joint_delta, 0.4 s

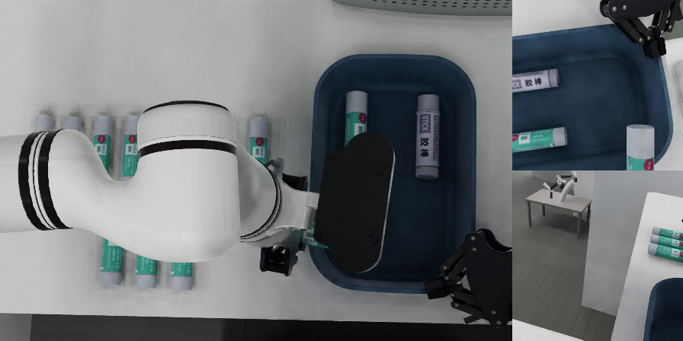R joints 9 98 -115 -68 -81 -74 59, 175 -82 64, -15 81 -57, 95 28 14, 2. L joints -56 -99 137 104 119 86 -166, 225 53 110, 0 -12 -99, -98 18 -2, 22. Camera 140 -2 903, 18 12 -98, 2 -99 -12

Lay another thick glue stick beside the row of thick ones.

R500500500500500500500498 L551511484539523537339478
